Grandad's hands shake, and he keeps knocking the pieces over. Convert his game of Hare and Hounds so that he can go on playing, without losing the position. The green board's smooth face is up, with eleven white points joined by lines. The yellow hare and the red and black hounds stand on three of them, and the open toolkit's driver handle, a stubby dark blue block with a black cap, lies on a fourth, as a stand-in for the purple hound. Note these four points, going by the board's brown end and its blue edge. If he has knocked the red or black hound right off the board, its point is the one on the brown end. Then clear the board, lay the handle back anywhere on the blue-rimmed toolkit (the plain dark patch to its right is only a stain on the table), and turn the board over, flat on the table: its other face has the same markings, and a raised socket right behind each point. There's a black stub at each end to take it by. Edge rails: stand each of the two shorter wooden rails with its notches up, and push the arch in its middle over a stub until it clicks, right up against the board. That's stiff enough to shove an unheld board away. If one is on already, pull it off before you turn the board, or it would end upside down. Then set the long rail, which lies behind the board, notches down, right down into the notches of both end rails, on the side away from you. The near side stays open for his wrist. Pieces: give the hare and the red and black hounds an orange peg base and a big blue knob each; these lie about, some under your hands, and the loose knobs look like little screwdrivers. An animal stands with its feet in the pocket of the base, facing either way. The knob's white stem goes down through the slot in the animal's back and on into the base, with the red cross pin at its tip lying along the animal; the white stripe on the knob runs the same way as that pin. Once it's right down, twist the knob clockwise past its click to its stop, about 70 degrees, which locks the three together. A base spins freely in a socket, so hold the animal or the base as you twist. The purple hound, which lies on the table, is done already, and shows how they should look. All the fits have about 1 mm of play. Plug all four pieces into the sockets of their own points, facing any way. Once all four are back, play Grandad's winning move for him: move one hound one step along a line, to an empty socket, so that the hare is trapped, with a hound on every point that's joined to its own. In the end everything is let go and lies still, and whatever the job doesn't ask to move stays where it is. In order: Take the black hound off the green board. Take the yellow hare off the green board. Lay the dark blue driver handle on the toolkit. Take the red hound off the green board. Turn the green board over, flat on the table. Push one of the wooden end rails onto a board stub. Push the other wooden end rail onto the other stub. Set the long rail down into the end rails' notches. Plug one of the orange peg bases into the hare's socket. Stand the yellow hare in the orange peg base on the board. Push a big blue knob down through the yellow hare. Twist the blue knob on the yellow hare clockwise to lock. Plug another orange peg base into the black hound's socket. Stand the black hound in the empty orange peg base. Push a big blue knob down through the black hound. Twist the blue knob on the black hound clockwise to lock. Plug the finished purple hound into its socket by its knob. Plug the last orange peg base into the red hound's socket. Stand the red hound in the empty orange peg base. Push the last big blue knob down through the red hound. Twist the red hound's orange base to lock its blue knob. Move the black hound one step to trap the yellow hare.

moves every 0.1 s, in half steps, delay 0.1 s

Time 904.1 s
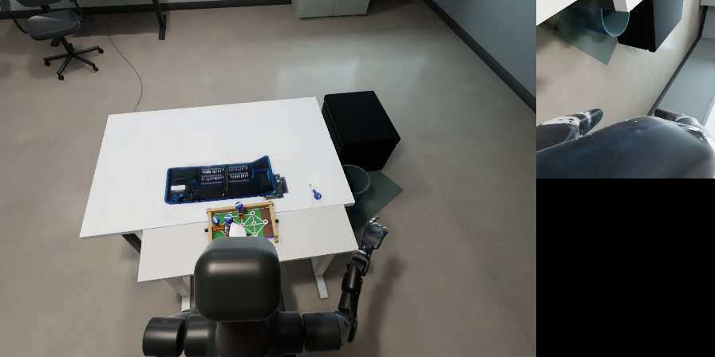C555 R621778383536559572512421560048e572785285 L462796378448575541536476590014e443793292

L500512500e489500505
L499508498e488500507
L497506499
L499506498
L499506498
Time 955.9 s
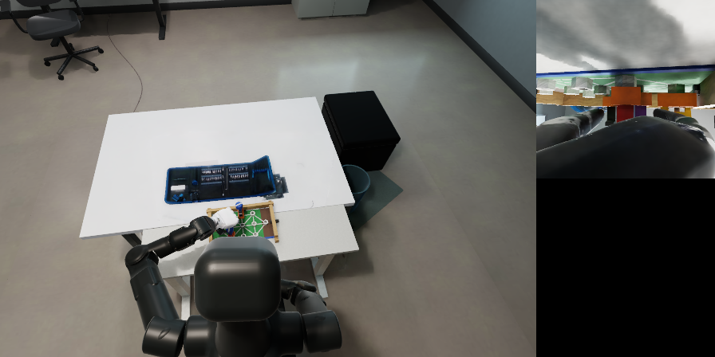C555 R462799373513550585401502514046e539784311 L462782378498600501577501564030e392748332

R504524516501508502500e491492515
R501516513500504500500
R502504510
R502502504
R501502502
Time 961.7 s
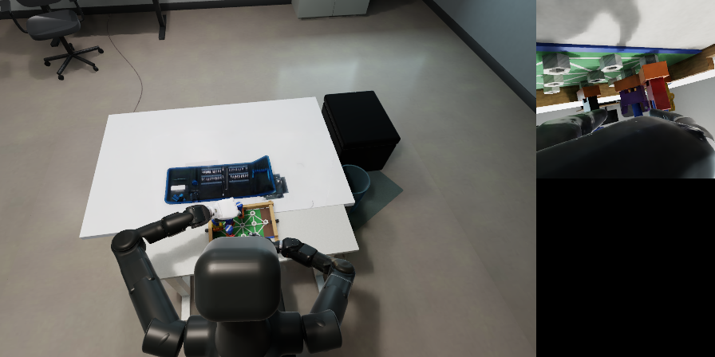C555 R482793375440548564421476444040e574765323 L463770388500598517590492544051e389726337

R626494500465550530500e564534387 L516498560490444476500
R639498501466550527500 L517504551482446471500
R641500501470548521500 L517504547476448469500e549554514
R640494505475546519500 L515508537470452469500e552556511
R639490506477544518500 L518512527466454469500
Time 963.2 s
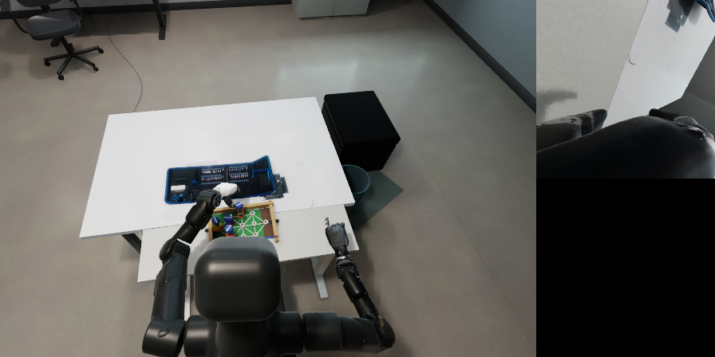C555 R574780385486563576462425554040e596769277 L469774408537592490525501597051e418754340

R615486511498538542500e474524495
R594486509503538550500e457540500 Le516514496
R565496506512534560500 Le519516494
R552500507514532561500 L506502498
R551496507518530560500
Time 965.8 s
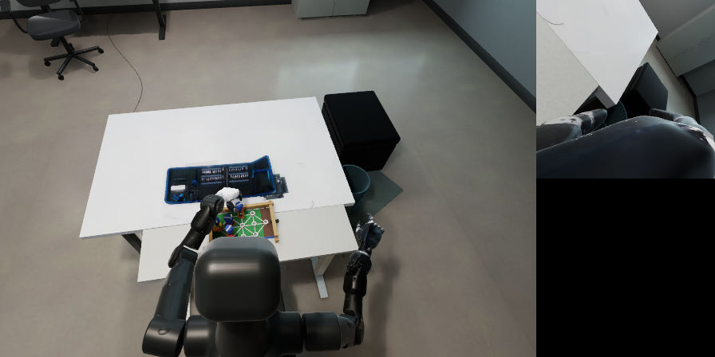C555 R607776389482536592555426540040e577783282 L470783407537593490524501597052e425762336

L504502498
hold
hold
L501498502502500499468
L501498502502500499468
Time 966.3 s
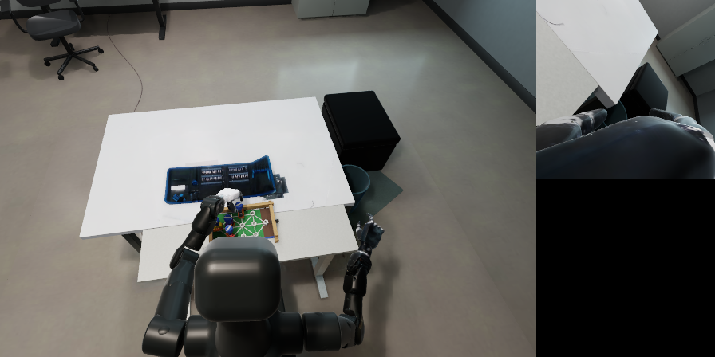C555 R607776389482536592555426540040e577783282 L471784407537592490524501597046e426763336

L500500500500502500484
hold
hold
hold
L500500500500500500506
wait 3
L500482500
L500466500
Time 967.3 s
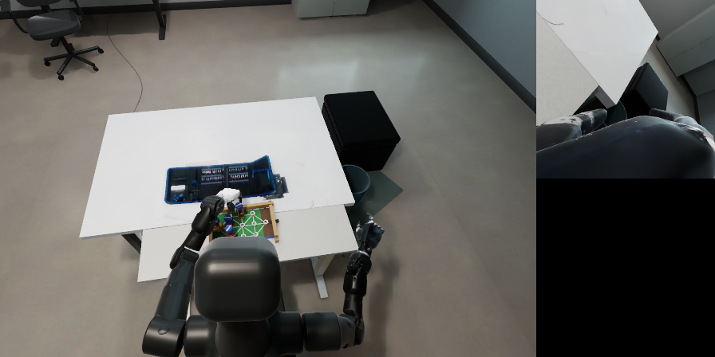C555 R607776389482536592555426540040e577783282 L471784407537592490525501597030e426763336

L498446501504500500500
L497430503508502499500
L479438502521520504500
L461452499532536509500
L431488496507536508500
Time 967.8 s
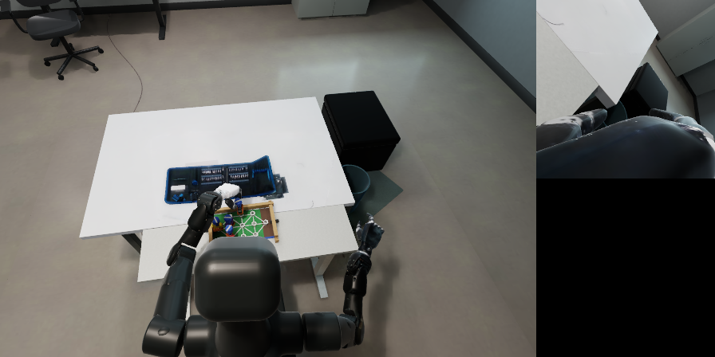C555 R607776389482536592555426540040e577783282 L470772406535594494535493593030e422759338

L415522492475530508500
L435538501477512507500
L469534508491500504500e471480503
L496524502e480490499
L494512500
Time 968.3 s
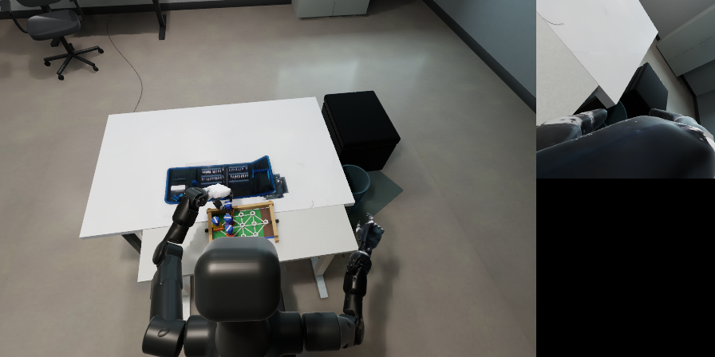C555 R607776389482536592555426540040e577783282 L459778405530593479551503586030e412755338

L495496504
L500494504
L501494502
L501494502
hold
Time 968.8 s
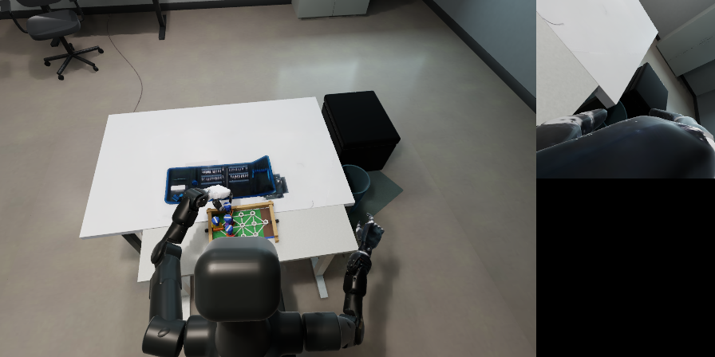C555 R607776389482536592555426540040e577783282 L458779405529593479551504586030e411754338

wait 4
L499504498
L496508495
L496510495
L497512497
L499512498e482490499
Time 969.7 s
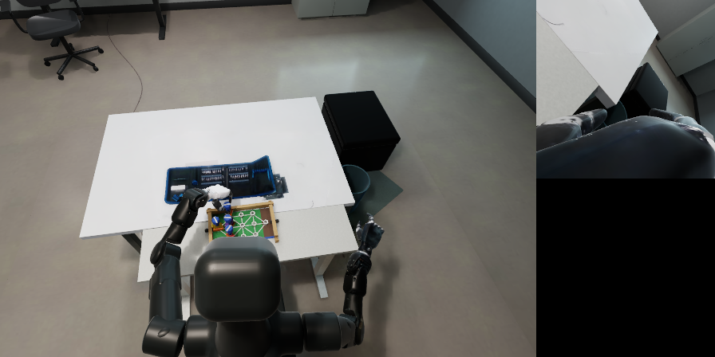C555 R607776389482536592555426540040e577783282 L458779405529593480551503586030e410754338

L499512498e482488499
L491514499
L494512500
L498516501
L500518500
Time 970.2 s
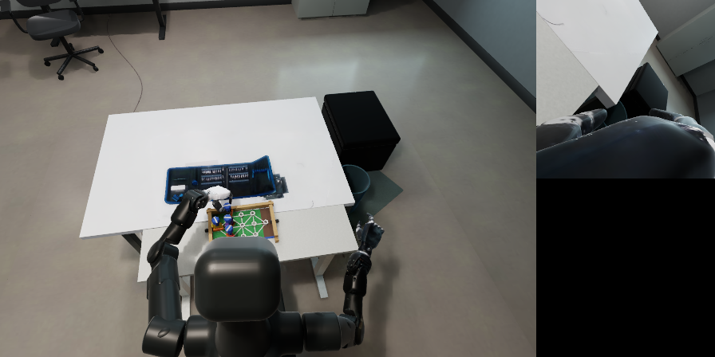C555 R607776389482536592555426540040e577783282 L458781405530593480551502586030e408753338

L500520500
L502520499e496498500
L502516499e496496500
L499508498
L497506499
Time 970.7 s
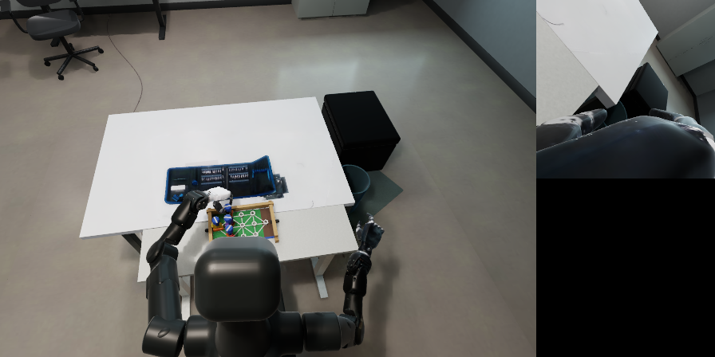C555 R607776389482536592555426540040e577783282 L458783405530593480551502586030e408753338

L499506498
L499506498
L499506498
L499504498
L499504498
L499504498
L499504498
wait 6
L499502498500500500524
L497502499500500500524
L498500501500500500514
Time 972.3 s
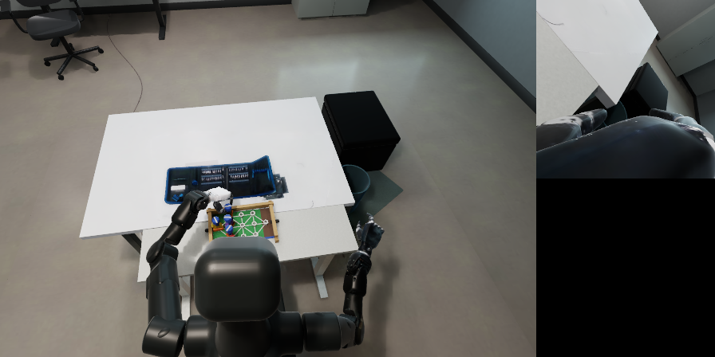C555 R607776389482536592555426540040e577783282 L458784405529593479551503586038e408753337

L502492504502500499505
L502490506
L502494504
L502494504
hold
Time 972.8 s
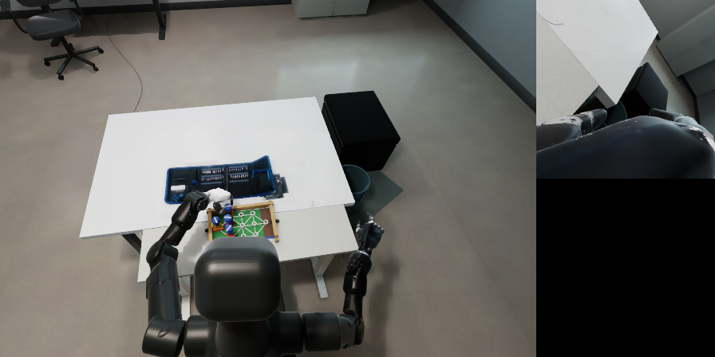C555 R607776389482536592555426540040e577783282 L458785404529593479551503586044e408753337

hold
hold
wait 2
L494476502
L490452506
L473440513521494493500
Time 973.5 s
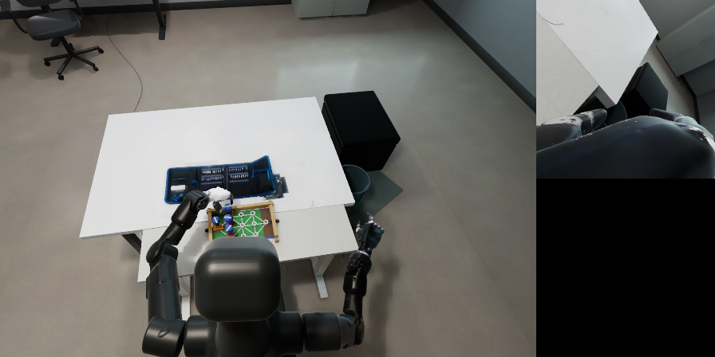C555 R607776389482536592555426540040e577783282 L458783405529593479551503586044e407753337

L460438519543488489500
L434462518547476483500
L419484518540468477500
L411496519535462475500
L408502518531458474500
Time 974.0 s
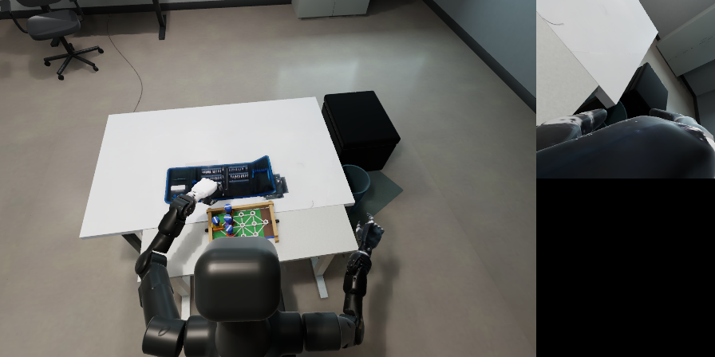C555 R607776389482536592555426540040e577783282 L446768412543588519533465588044e398758329

L418504516528458473500
L428506514527458472500
L455508507519468473500
L477512503510480477500
L493510499504492488500e528528489
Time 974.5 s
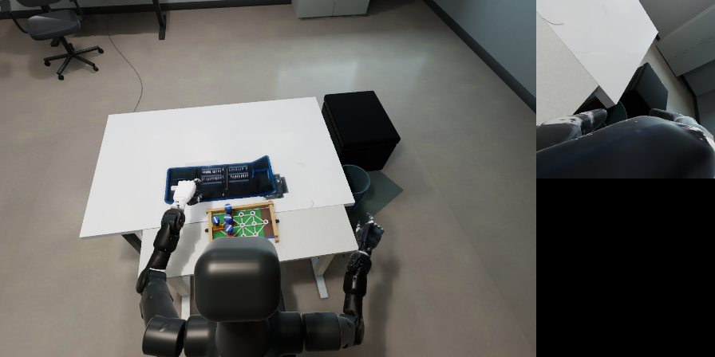C555 R607776389482536592555426540040e577783282 L429766417548569554495441581044e398770318

L499506498e520516496
L506506498
L506506498
L501506497
L501504497
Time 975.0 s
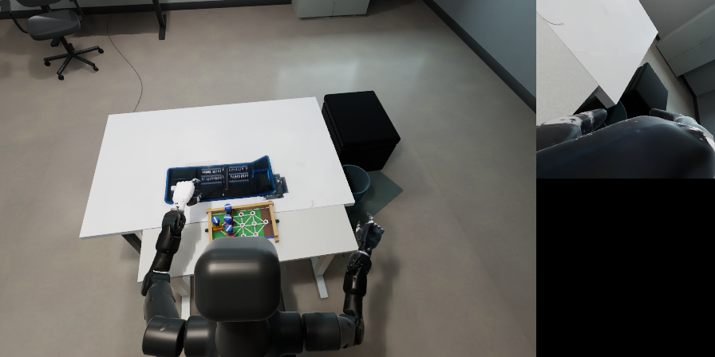C555 R607776389482536592555426540040e577783282 L429765418550566557490439579045e401773316

hold
hold
hold
hold
hold
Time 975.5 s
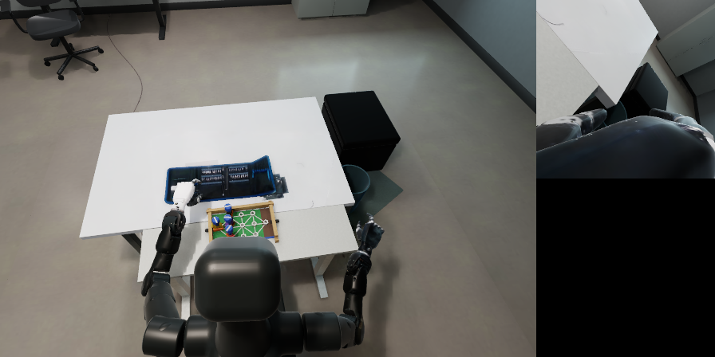C555 R607776389482536592555426540040e577783282 L429766417550566556490440579045e401773316

hold
hold
hold
hold
hold
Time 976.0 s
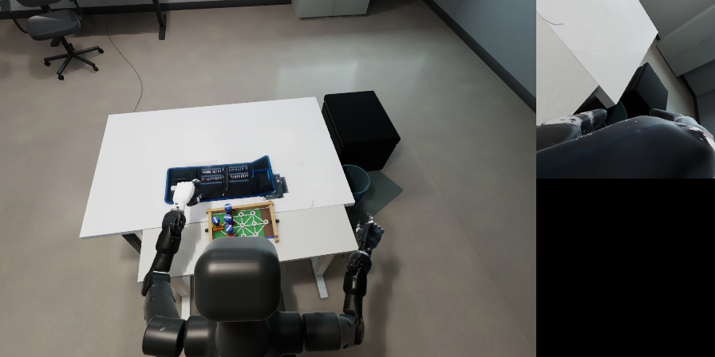C555 R607776389482536592555426540040e577783282 L429766417550566556490440580045e401773316

hold
hold
hold
hold
hold
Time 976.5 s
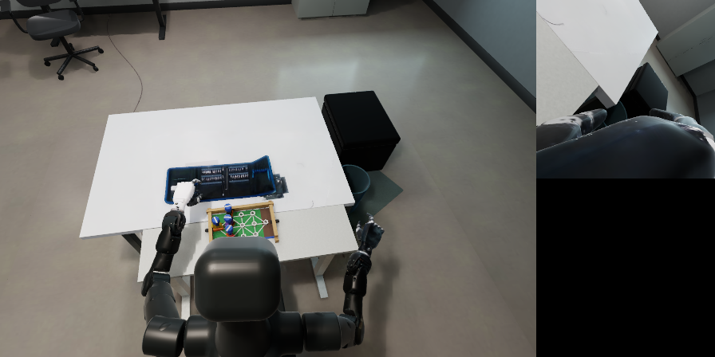C555 R607776389482536592555426540041e577783282 L429766417550566556490440579045e401773316

done
